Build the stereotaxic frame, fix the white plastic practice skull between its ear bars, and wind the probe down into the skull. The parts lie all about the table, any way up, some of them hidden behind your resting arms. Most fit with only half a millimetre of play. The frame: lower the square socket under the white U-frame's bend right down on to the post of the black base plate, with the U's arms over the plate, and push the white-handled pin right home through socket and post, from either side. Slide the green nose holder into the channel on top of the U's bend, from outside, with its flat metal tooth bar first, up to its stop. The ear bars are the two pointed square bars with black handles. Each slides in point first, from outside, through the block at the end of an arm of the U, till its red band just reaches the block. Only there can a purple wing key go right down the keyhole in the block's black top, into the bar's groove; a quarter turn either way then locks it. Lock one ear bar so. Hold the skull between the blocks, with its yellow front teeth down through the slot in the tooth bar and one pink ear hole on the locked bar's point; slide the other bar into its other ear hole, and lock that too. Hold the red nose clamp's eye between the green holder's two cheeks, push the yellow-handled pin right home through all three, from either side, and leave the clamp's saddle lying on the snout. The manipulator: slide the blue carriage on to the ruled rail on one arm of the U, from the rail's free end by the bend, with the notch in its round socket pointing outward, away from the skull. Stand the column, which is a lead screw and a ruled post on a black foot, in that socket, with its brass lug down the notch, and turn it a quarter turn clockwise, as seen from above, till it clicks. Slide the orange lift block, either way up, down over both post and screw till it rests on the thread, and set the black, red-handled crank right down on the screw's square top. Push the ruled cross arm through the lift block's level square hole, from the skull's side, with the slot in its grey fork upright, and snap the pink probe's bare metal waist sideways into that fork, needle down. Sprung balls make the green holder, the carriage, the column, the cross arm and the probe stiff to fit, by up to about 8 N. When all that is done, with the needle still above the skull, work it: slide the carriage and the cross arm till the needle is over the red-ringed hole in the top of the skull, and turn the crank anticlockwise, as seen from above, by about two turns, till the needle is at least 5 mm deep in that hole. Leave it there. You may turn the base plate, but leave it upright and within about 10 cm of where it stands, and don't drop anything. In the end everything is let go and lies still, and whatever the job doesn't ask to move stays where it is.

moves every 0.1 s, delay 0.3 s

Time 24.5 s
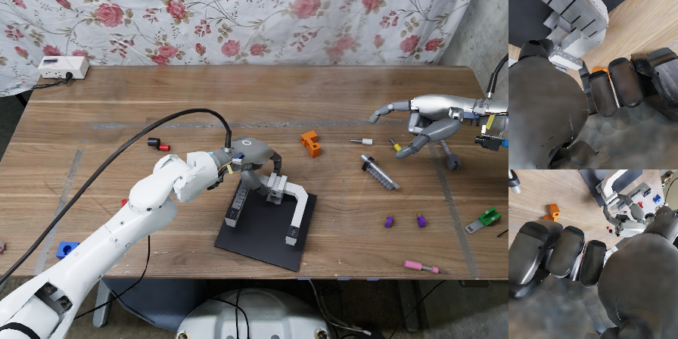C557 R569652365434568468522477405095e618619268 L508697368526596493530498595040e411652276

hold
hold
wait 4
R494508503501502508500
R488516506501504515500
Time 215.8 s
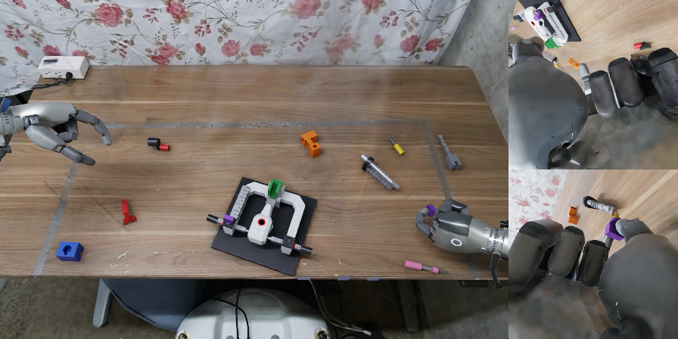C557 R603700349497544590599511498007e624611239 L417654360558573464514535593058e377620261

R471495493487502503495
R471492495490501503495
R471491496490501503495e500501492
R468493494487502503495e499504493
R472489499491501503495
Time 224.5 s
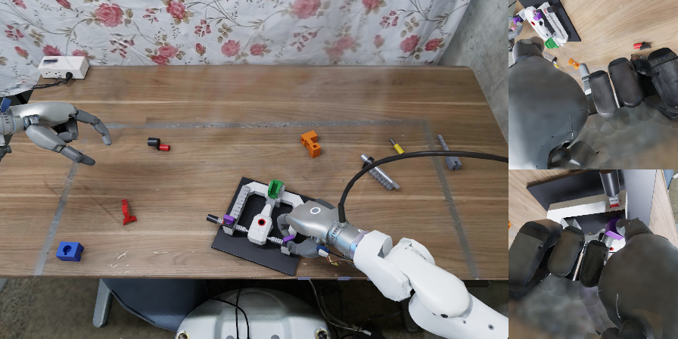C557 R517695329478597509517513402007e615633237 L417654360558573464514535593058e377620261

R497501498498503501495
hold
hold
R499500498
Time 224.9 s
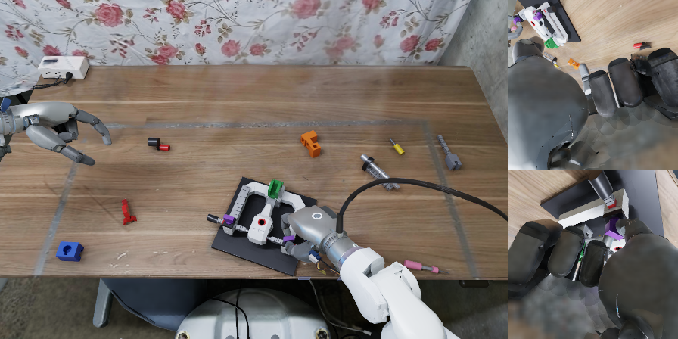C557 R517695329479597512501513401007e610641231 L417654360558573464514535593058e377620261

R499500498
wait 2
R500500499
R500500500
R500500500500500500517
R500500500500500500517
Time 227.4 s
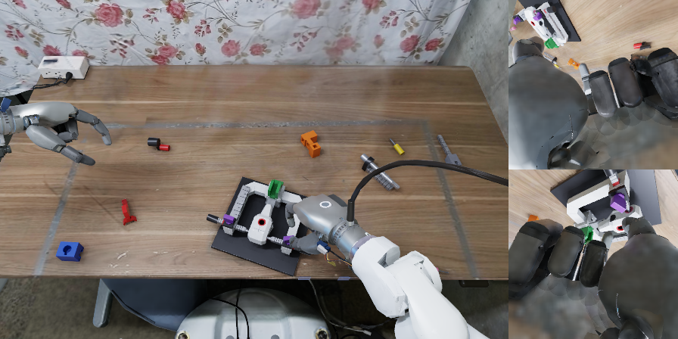C557 R519681328479597512501512401019e614634233 L417654360558573464514535593058e377621261

R526486522 L518505494504506501500
R526487520499500503500 L518505494504507501500
R524487517495498507500 L522508492505509501500
R534483526496499507500 L528508490506510501500
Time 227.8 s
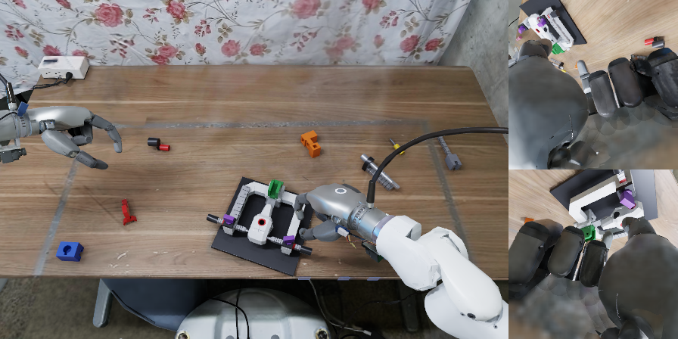C557 R526676334471595505504506400019e617630231 L426656358553577463523529593042e378623261

R524488520498500504500 L518505494504506501500
R523488519498500504500 L518504494504506501500
R524486518495498507500 L523507493505508502500
R533483525495499508500 L529507491506511501500
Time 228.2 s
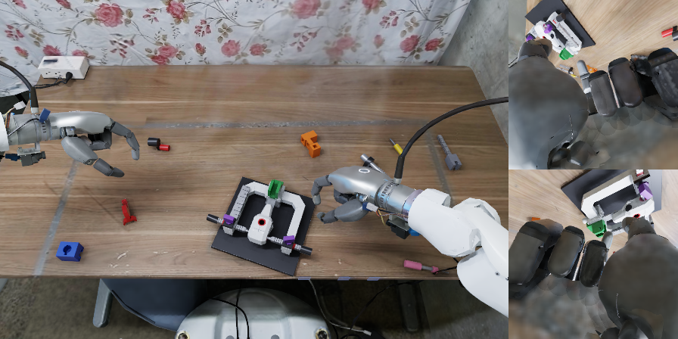C557 R535672340462592497506499400019e617630233 L434659355547580463532523592042e379626262

R523489518498500504500 L518504494504507500500
R522490518498500504500 L517505494504506501500
R523487517495497507500 L522507493505508502500
R531485524495498508500 L529507490506510501500
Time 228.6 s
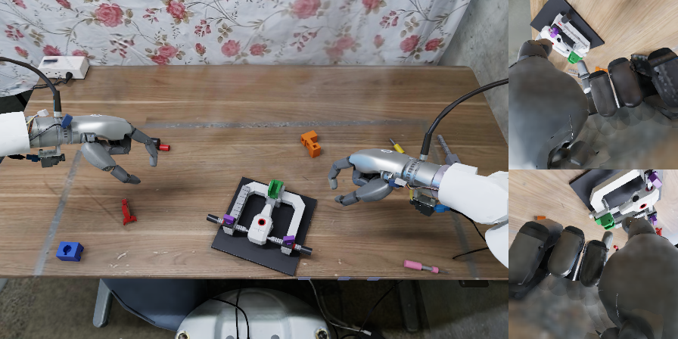C557 R543667346453588489509493401019e618629238 L442661352542583464542518589042e381628264

R521491517497500504500 L518504494504507500500
R520492516496499504500 L518504494504507501500
R522488516494497507500 L522506493505508502500
R530486523495498508500 L529507490506510501500
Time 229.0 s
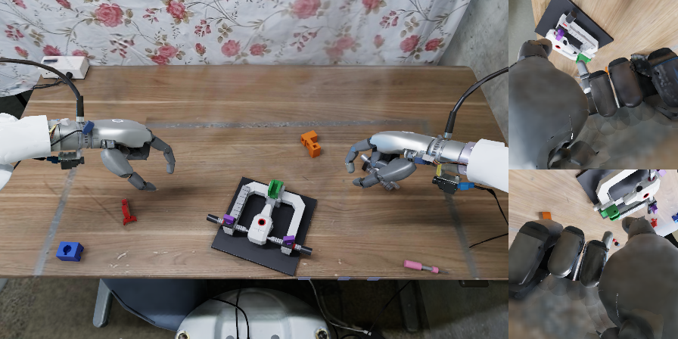C557 R552662353446583483513488402019e618628247 L451664350536587465551513585042e384631266

R519492515497500505500 L518504494504506500500
R519492515496500505500 L518504494503506501500
R522488516494497507500 L522506493505508502500
R529485523495498508500 L529507490506511501500
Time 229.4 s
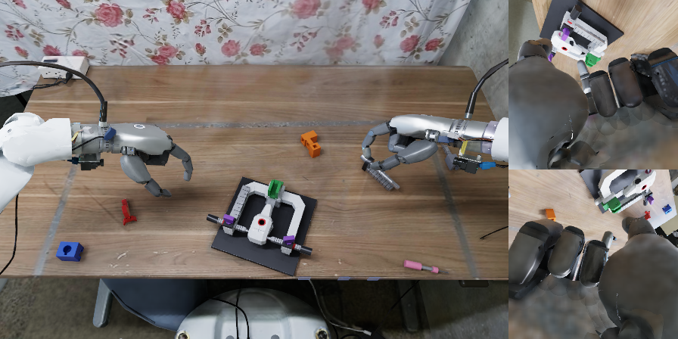C557 R560657359439576475517482403019e618626257 L459666347531589468559508580042e386634269

R518491516497499505500e498489525 L518504493504507500500
R506498508e504486509 L520505493504508501500
R501503501 L528508491507510502500
R499503500 L528507490506510501500
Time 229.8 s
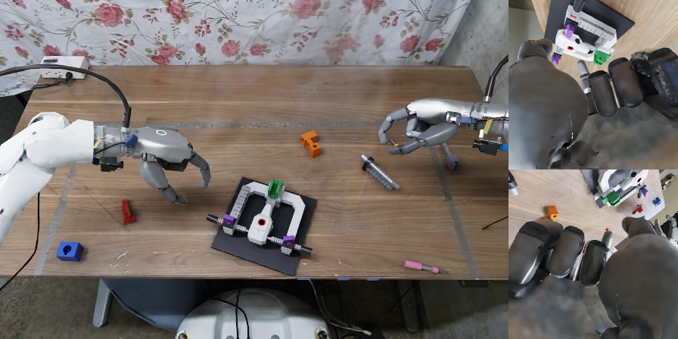C557 R568651364433567468523478405019e616625266 L467669345526592471568504573042e390637272

L528506490506510501500
Re504492499 L530508491507511502500
Re504491498 L528506490505510501500
R500502499 L528506490506510501500
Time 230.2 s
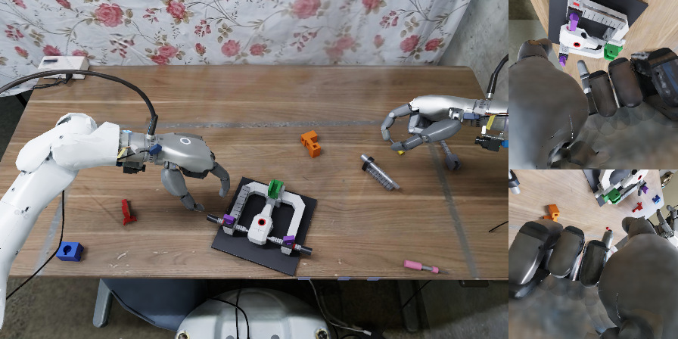C557 R569652365434568468523477405019e617622268 L477672342519595476576501564042e395640275

L530508490507511502500
L528506490506510501500e513503512
L527506490506510501500
L530509489507512502500
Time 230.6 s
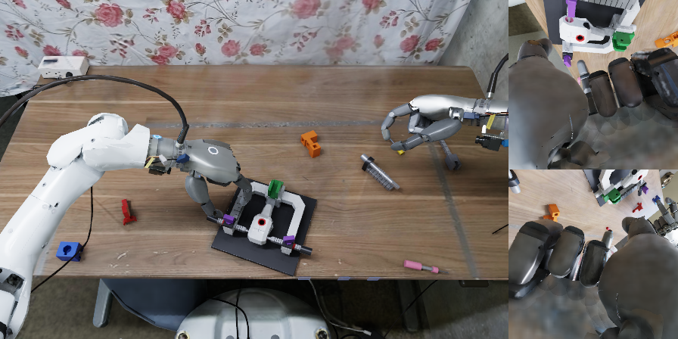C557 R568652365434568467523477405019e618621268 L489675338513598483585497552042e401643280

L528507489505510501500
L527507491505510501500
L526508492506510502500
Re503494499 L527506490505510501500
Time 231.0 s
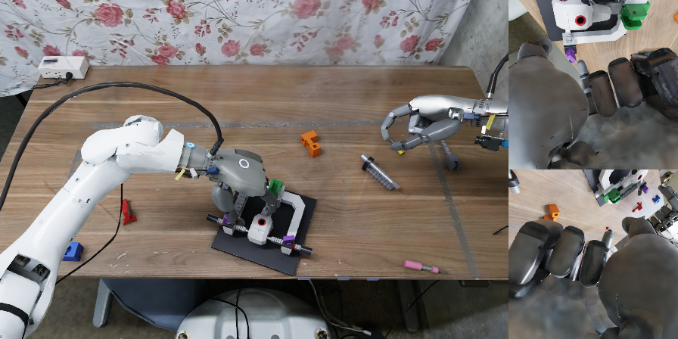C557 R568652365434568468523477405019e618620268 L500678335509599490592495539042e408644285

Re503494499 L515504494503505501500
L511504496502504501500
L512504496503505501500
L514503495503505501500
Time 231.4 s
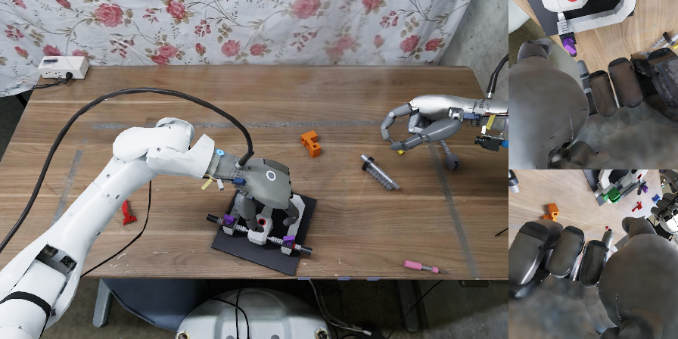C557 R568652365434568468523477405019e618620268 L509681332506600496596495528042e415645289

L511503496502504500500
L508503497501503500500
L506503497501502501500e500496505
L507502497502503501500e500495506
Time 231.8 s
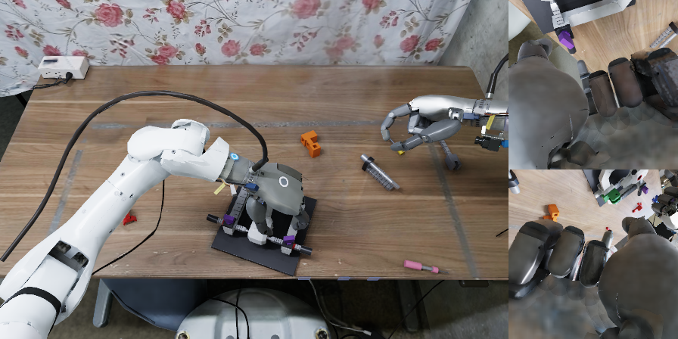C557 R568652365434568467523477405019e618619268 L514682331505600500597495522042e418645291

L506503497502503501500
L506503497501503500500
L504502498
hold
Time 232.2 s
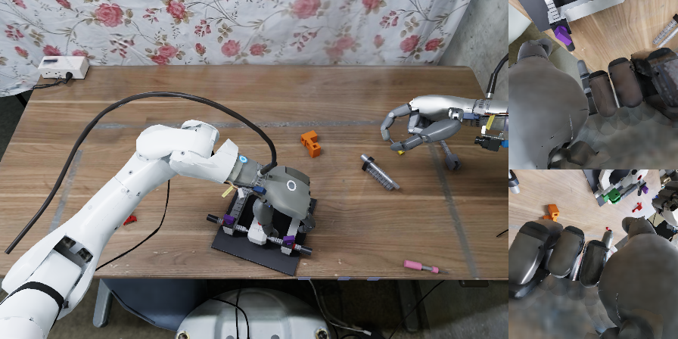C557 R568652365434568468523477405019e618619268 L517683330504600502598495518042e419645292

hold
hold
L500509500
L500516500
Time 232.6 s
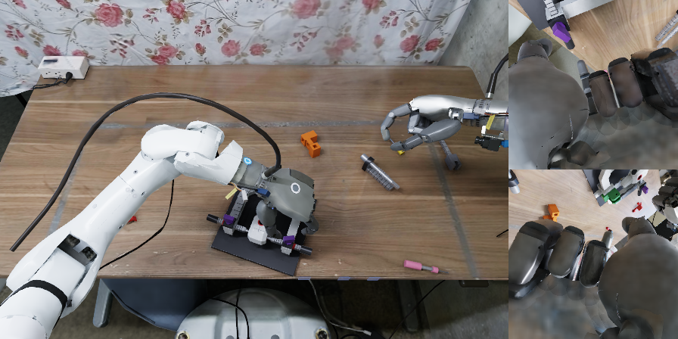C557 R568652365434568468523477405020e618619268 L518683329505600502598495517042e421645293

L500516499500501500500
L500513499
L501510500e497497502
L500509500e494495503
L498509501
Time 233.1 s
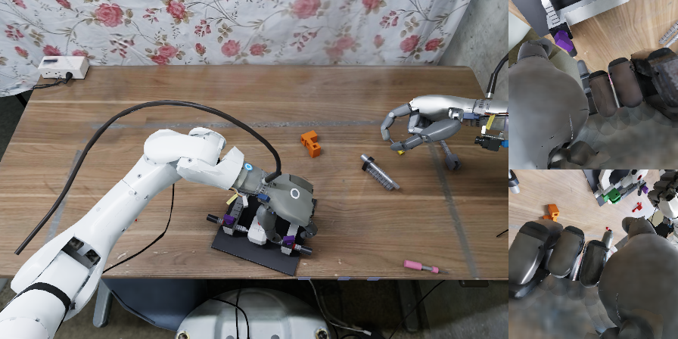C557 R568652365434568468523477405020e618619268 L518689329504600503599495515042e421646292

L499509500
L499507499
L500507498
L500507499e495495503
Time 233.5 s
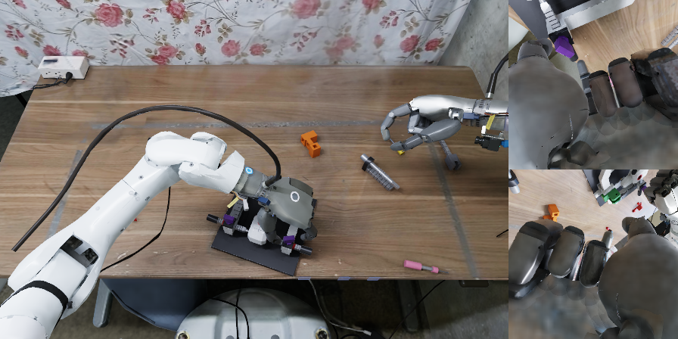C557 R568652365434568468523477405020e618619268 L518692330504600503599495516042e421645292

L500504500e495494504
L498503501
L499501499500500501460
L499501500500500501460
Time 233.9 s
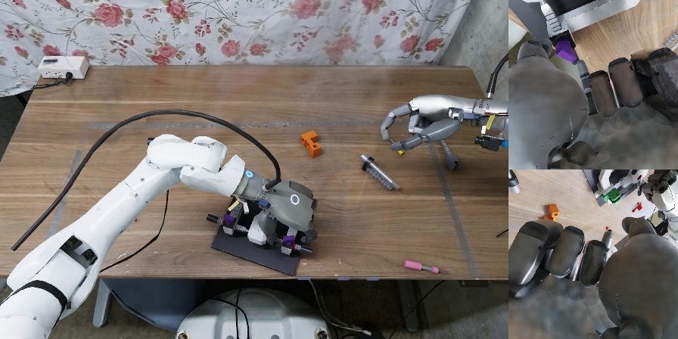C557 R568652365434568468523477405020e618619268 L518694330505600503599495516042e420645293

L499500501500500500481
L499500501500500500481
L499500500500500500481
hold
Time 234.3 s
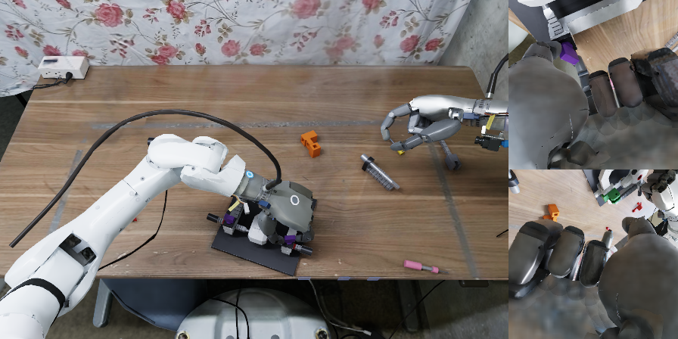C557 R568652365434568468523477405020e618619268 L518694329504600503599495515022e420644293

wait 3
L500501500500505500490
L500501500500509500490
L501501501500511501490
L501501501500511501490e511478524
L501501501500507500490e504483516
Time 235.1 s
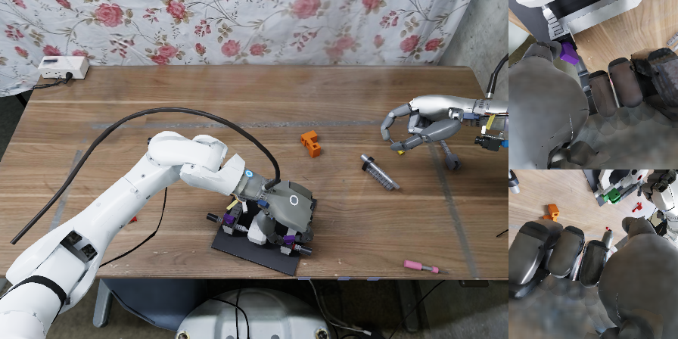C557 R568652365434568468523477405020e618619268 L518694329505600503599495509022e421642296

hold
L499502500
hold
hold
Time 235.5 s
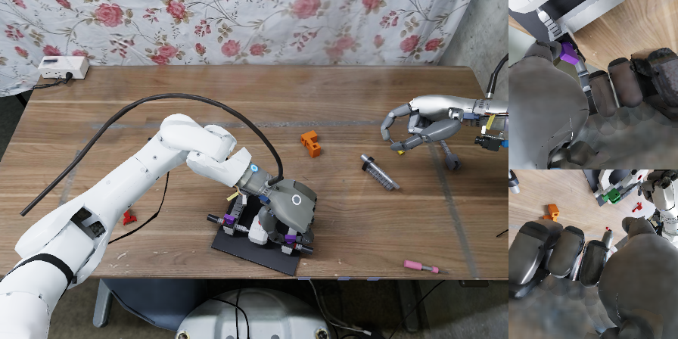C557 R568652365434568468523477405020e618619268 L518694329505600502600495499022e425637302

L500501500500505500490
L500501500500511500490
L500500500500513500490
L500501500499513501490
L499501500500514502490e519461524
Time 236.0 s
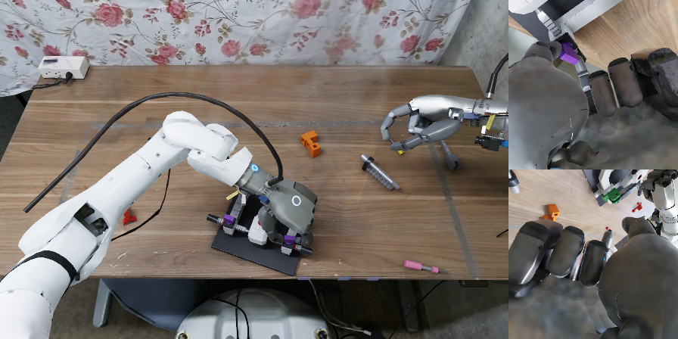C557 R568652365434568468523477405020e618619268 L518694329506600502599494491022e428633305

L499501500500514502490
L499501500500508501490
hold
hold
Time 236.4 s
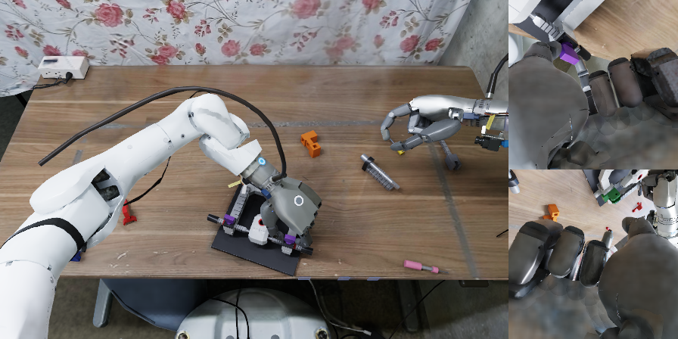C557 R568652365434568468523477405020e618619268 L518694329506600500596495472022e434622312

hold
L500501500500500500520
L500501500500500500520
L500501500500500500516
L500499498
